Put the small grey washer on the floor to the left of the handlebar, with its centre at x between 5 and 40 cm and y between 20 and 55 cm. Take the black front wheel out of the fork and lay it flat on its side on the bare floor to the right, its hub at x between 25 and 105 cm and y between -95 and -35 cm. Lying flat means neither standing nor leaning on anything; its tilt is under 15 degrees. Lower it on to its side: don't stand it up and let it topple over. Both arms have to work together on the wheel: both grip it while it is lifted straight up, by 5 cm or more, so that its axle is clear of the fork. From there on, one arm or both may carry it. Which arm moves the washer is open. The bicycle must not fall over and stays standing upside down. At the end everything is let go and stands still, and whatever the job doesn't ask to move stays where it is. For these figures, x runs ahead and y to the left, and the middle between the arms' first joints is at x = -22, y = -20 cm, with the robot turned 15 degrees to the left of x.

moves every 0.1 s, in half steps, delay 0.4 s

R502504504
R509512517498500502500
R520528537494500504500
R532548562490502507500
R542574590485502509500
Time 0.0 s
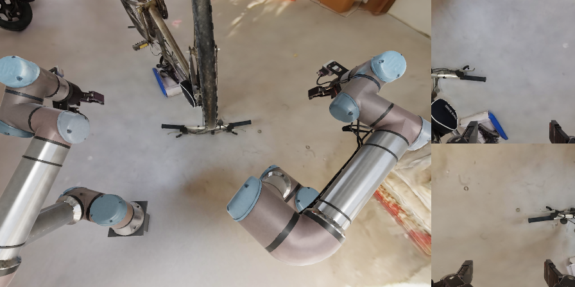C561 R610652389499587549400500498087 L378654384499588547400501497087

R545600615481502509500
R545632639477504509500
R536666660475504510500
R523702675470504508500
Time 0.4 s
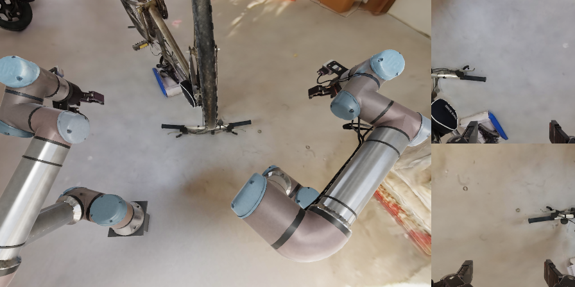C561 R612656394497588547400497499087 L378654384499588547400501497087

R511664638478502505500
R495692639476502505500
R476720638474504504500
R477680608478502503500
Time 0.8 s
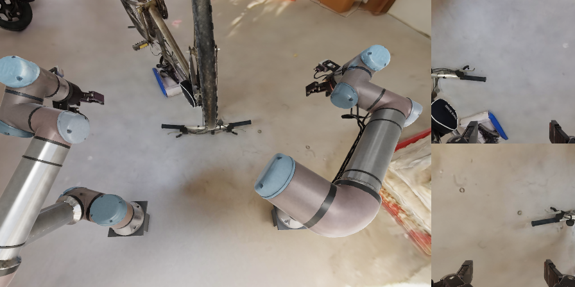C561 R617673411494592538400493500087 L378654384499588547400501497087

R459718611476504501500
R438748606474502500500
R447704583480502499500
R429736577478502497500
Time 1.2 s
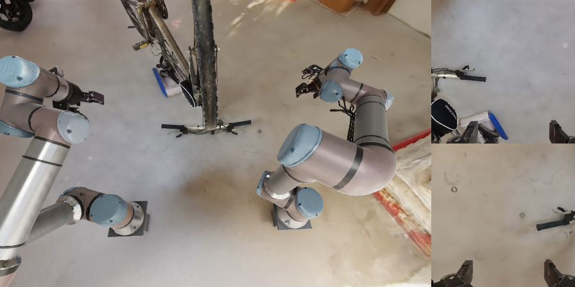C561 R617697428492596528400491502087 L378654384499588547400501497087

R414758565478502495500
R427708547482502495500
R414730535482502493500
R407740520479502491500
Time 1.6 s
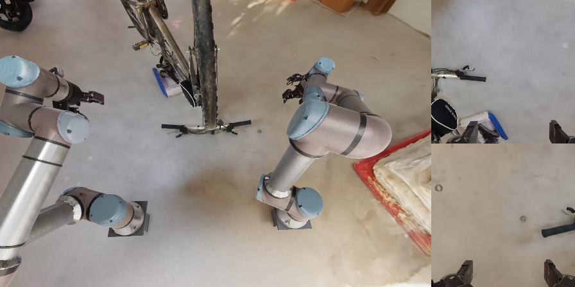C561 R610723440492598519400491504087 L378654384499588547400501497087

R425690511486502493500
R420700499484502493500
R419694489486502493500
R421690481486500493500
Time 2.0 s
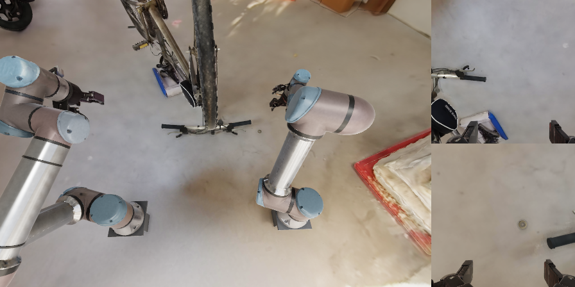C561 R601751445494599510400494506087 L378654384499588547400501497087

R429668478488500493500
R447630479492500495500
R465586486494500496500
R479550491
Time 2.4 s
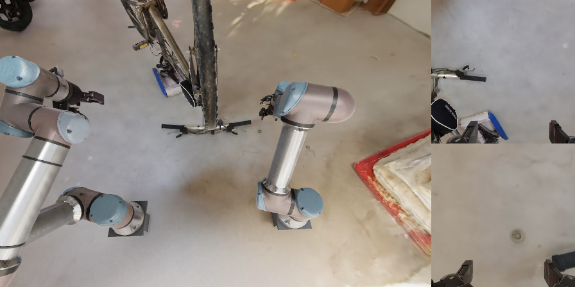C561 R591775445497600504400497507087 L378654384499588547400501497087

R490526497
R496512498
R498506500
hold
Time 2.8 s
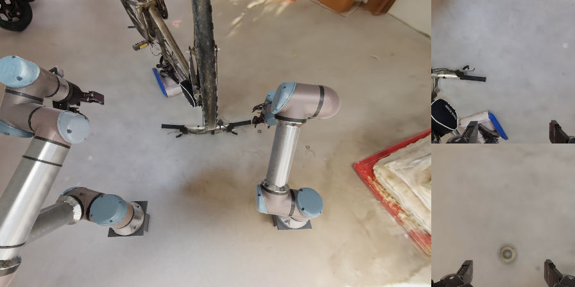C561 R584789443499600500400499507087 L378654384499588547400501497087

hold
hold
hold
R502506502502500498468
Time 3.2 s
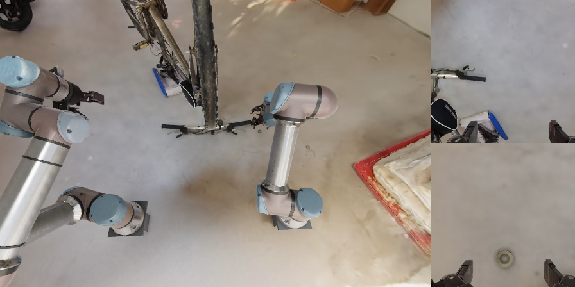C561 R584791442500600499400500507087 L378654384499588547400501497087

R502512502502500500468
R502518502500500500468
R502522502
R502522502500500500478
R502520504500500500494
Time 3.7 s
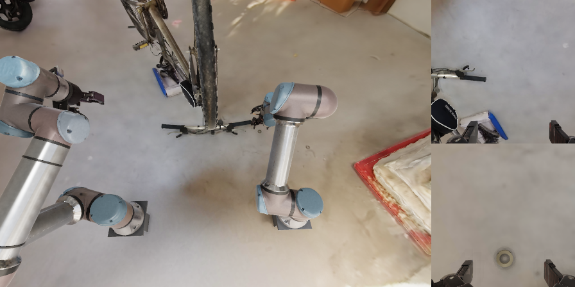C561 R584791443500600500400500507087 L378654384499588547400501497087

R502518502
R502518502
R504516502
R504514502
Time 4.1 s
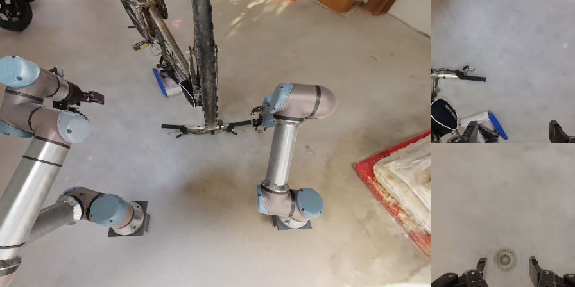C561 R584794443500600500400500507055 L378654384499588547400501497087

R504512502
R502512502
R502510502
R502510500
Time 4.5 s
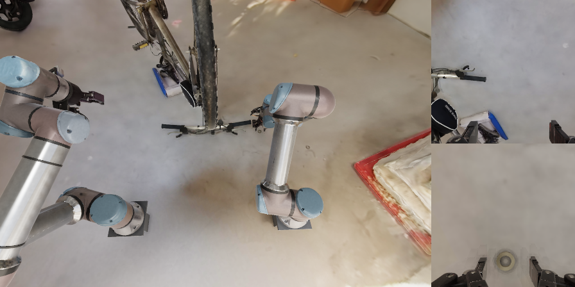C561 R584796443500600500400500507056 L378654384499588547400501497087

R502508500
R502508500
R502508500
R502508502
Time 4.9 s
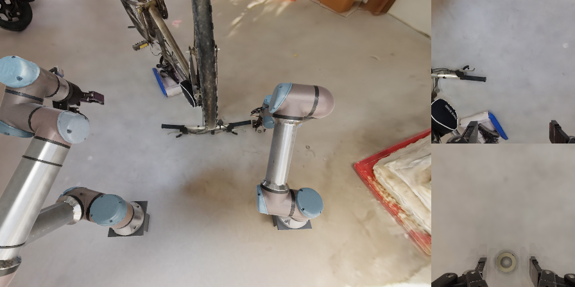C561 R584797443500600500400500507056 L378654384499588547400501497087

R502508502
R502508502
R502508502
R502508500
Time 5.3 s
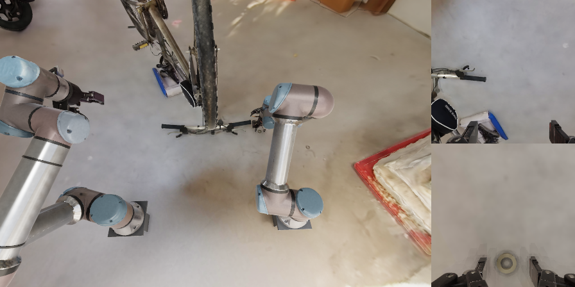C561 R584798443500600500400500507056 L378654384499588547400501497087

R502506500
R502504500
hold
hold
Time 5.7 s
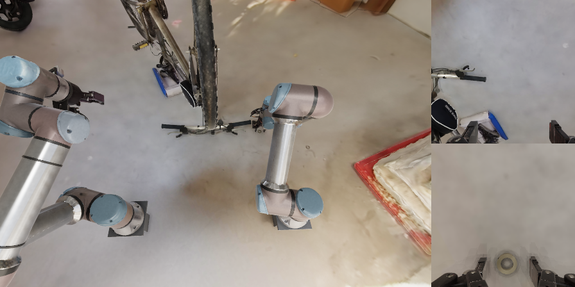C561 R585799444500600500400500507056 L378654384499588547400501497087

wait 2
R500500500500500500460
R500500500500500500460
R500500500500500500460
hold
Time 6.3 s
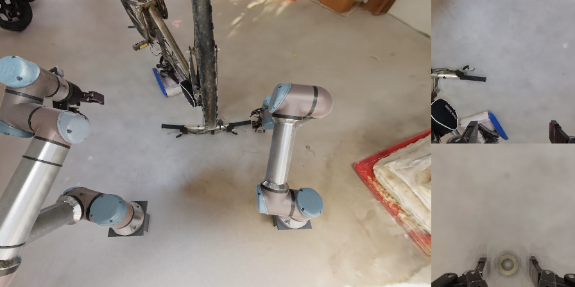C561 R585800444500600500400500507056 L378654384499588547400501497087

R500500500500500500460
R500500500500500500469
R500500500500500500475
R500500500500500500475
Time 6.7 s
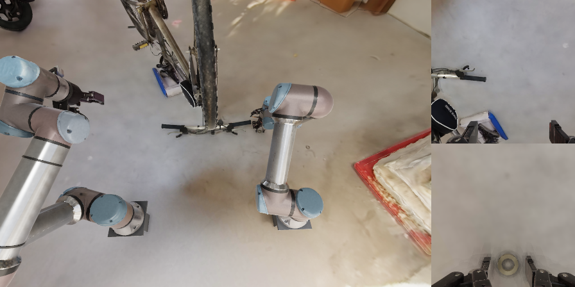C561 R585800444500600500400500507031 L378654384499588547400501497087

R500500500500500500475
hold
hold
hold
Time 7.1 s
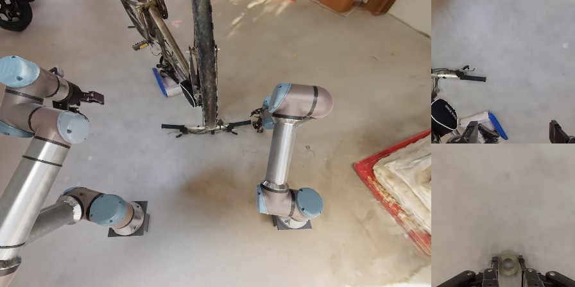C561 R585800443500600500400500507025 L378654384499588547400501497087

hold
R500490494
R501480488
R501470482
R503460478
R502458474
R503462478
R502470472
R504476466
R504482460
R505484456
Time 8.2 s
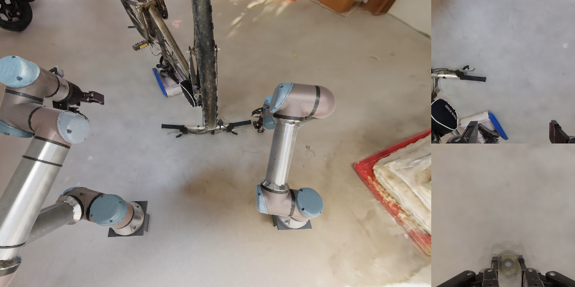C561 R585795441500600500400500507025 L378654384499588547400501497087

R505484454
R505486454
R505486454
R504488464
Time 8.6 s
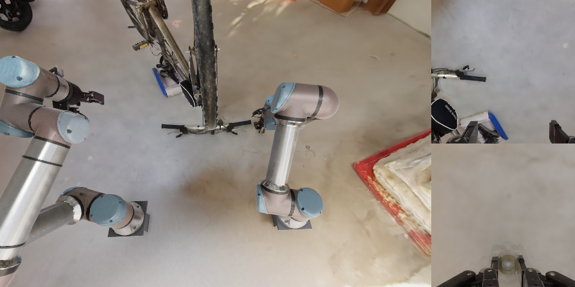C561 R586793437500600500400500507025 L378654384499588547400501497087

R504490466
R502492468
R502494468
R502494468
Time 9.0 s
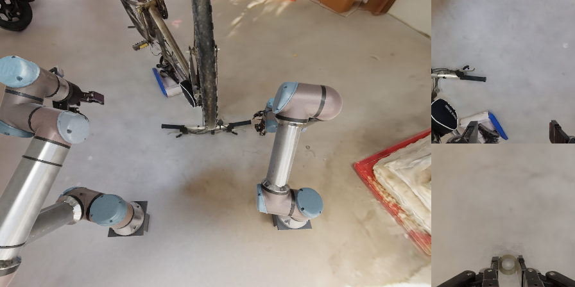C561 R586791431500600500400500507025 L378654384499588547400501497087

R502494470
R502496472
R503496476
R503496478
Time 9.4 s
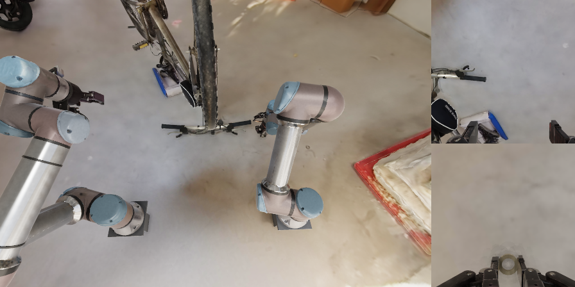C561 R586791428500600500400500507025 L378654384499588547400501497087

R503496480
R503496482
R503496484
R501496484
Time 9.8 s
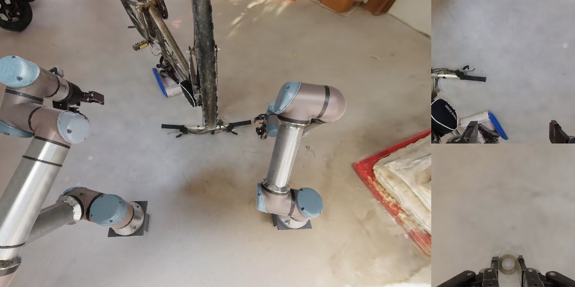C561 R587791424500600500400500507025 L378654384499588547400501497087

R501496486
R501496488
R501496490
R501496490
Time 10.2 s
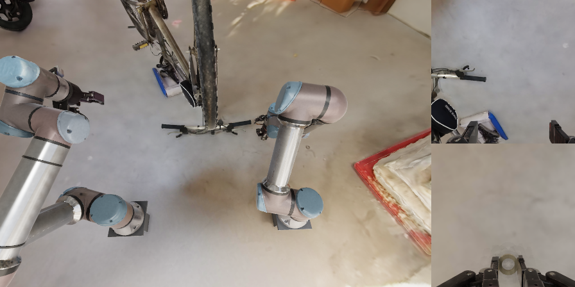C561 R587791422500600500400500507025 L378654384499588547400501497087

R501496490
R501496490
R501496490
R502498492
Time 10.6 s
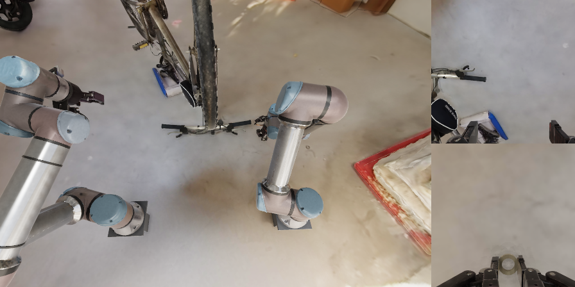C561 R587790421500600500400500507025 L378654384499588547400501497087

R500498492
R500498492
R500496492
R502496492
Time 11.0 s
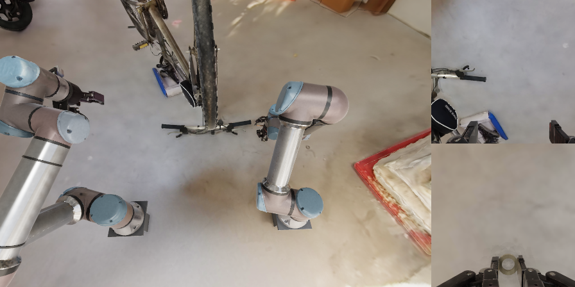C561 R587790420500600500400500507025 L378654384499588547400501497087

R502496492
R502498494
R500498496
hold
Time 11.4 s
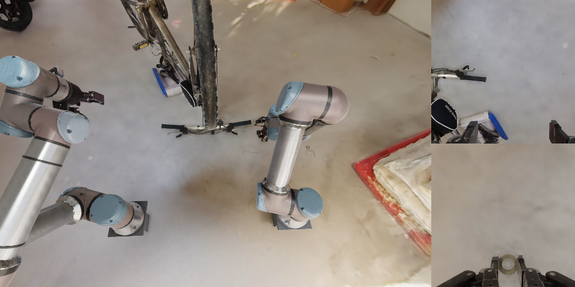C561 R587790419500600500400500507025 L378654384499588547400501497087

hold
hold
hold
hold
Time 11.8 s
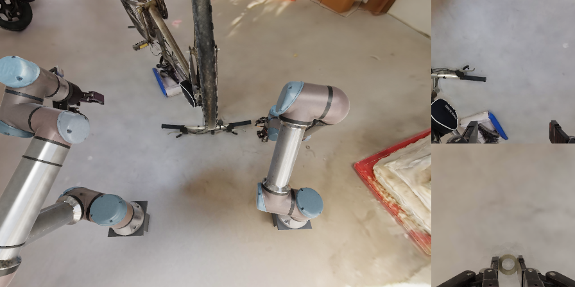C561 R587790418500600500400500507025 L378654384499588547400501497087

R496498498
R481498491500502496490
R459496483500502492490
R434494472499504488490
R407492458501506484490
R384490443503506480490
R363488426506508476490
R350484409510510473490
R341478394514510471490
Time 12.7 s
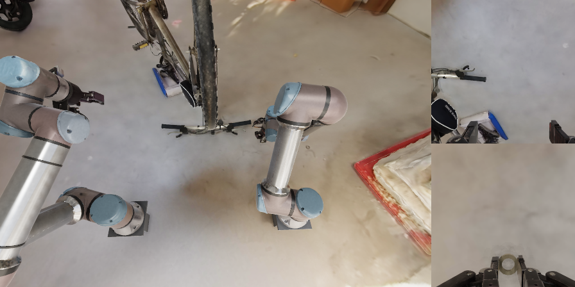C561 R582789416503600500400503508025 L378654384499588547400501497087

R336474378520510469490
R337468364528510470490
R343462353534510472490
R350458343541510475490
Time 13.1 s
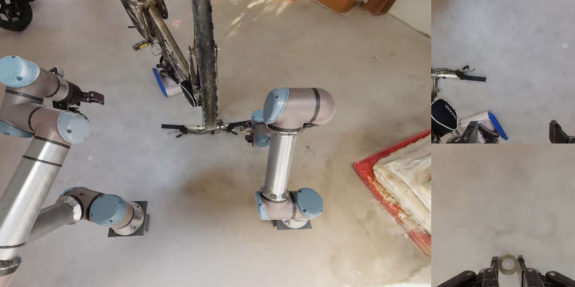C561 R565788407514599502402514511025 L378654384499588547400501497087

R362452336547510481490
R373450334551510487490
R387446333554508493490
R402444334556506499490
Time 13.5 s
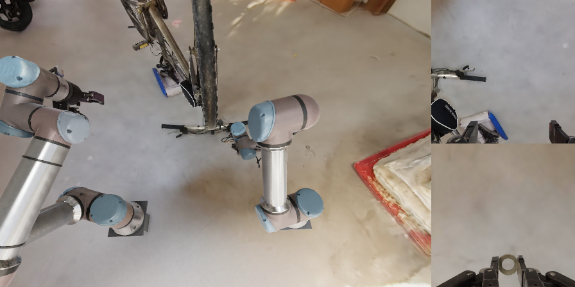C561 R545784390527596512405524518025 L378654384499588547400501497087

R416442339556504505490
R430442346555502511490
R443444357551500515490
R454446371545500519490
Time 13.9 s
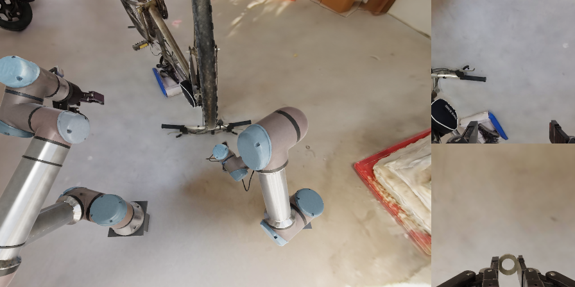C561 R530778370533589531407525527025 L378654384499588547400501497087

R465452386539498520490
R474458403533498520490
R481466423527498516490
R487476445519498513490
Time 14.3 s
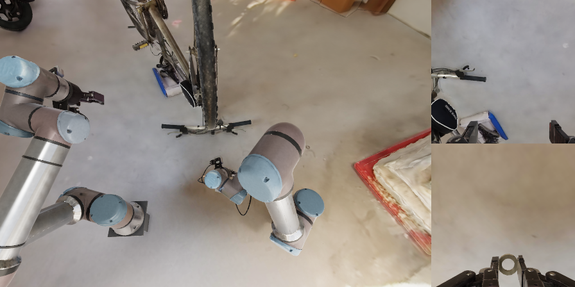C561 R522771352530581550406515532025 L378654384499588547400501497087

R492484466513500509490
R495492480506500506490
R497496490
R500498496
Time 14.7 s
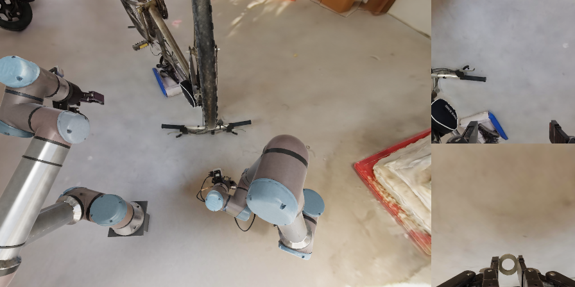C561 R519766341523576561405503532025 L378654384499588547400501497087

hold
hold
R494502502
R478504507
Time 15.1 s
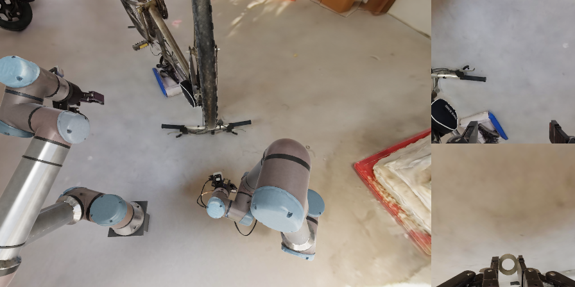C561 R518765338522575563405500532025 L378654384499588547400501497087

R455510517
R428516529
R396524542
R367530554
R342536568498500500490
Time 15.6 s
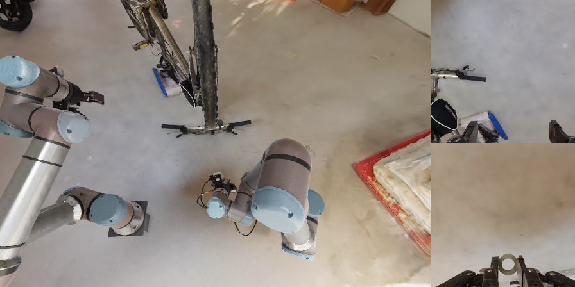C561 R517765339521575563405500532025 L378654384499588547400501497087

R318540577
R301544586496500500490
R287548593
R278550598494500500490
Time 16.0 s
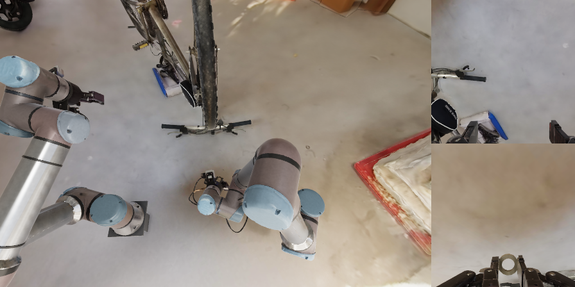C561 R504767344521575563405500532025 L378654384499588547400501497087

R272552602
R270554606
R272554606494500500490
R278552606
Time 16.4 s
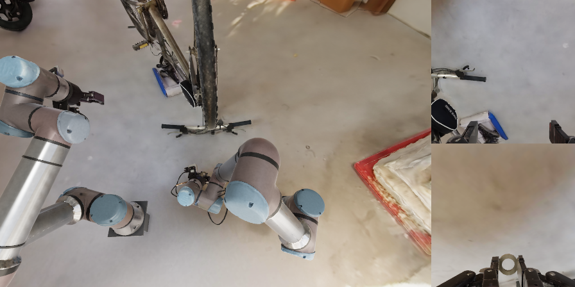C561 R479772355521576562405500532025 L378654384499588547400501497087

R288552603
R302550598494500500490
R315548594
R331544587
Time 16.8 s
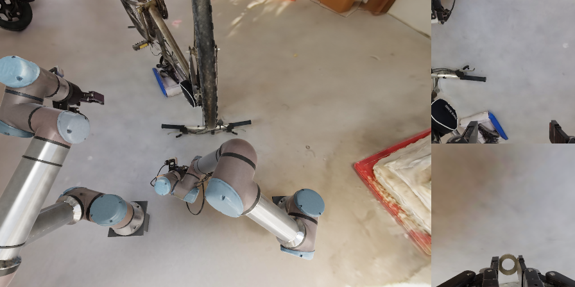C561 R451778367521577561405500532025 L378654384499588547400501497087

R349542580496500502490
R366538572
R386536563496500502490
R403532556
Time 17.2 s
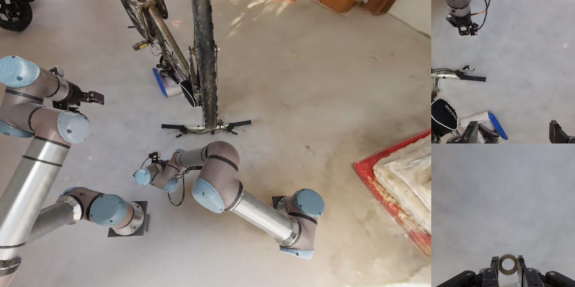C561 R427784379520578559405500532025 L378654384499588547400501497087

R421528547
R436524538496500500490
R452520529
R467516520
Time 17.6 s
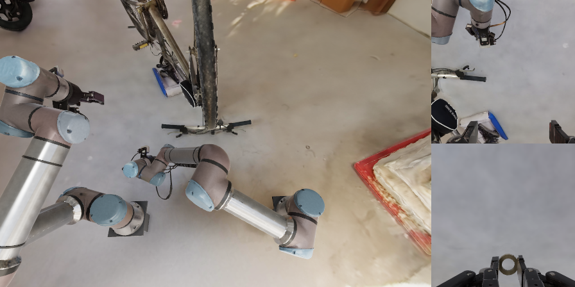C561 R411788388520579558405499532025 L378654384499588547400501497087

R481512513
R490510507
R496508504
R498508502
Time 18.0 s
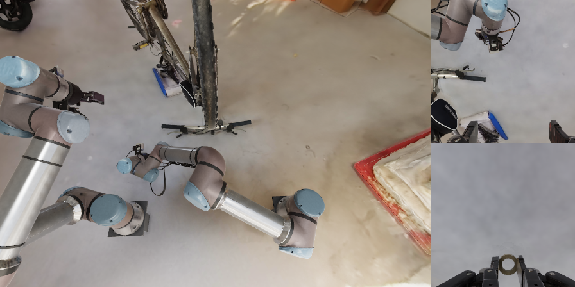C561 R403790392519580557405499532025 L378654384499588547400501497087

R500506500
R500504500
hold
hold
